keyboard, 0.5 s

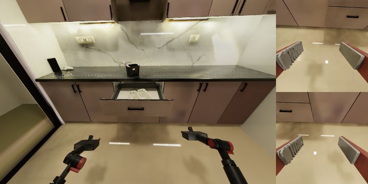R 412 713 498, 2 69 73, 100 0 -2, 70. L -390 745 461, 0 65 76, 100 -1 1, 70. Base. Camera 390, -1 51 86, 100 2 0

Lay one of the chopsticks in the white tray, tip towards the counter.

R> d1 r23 L> r24
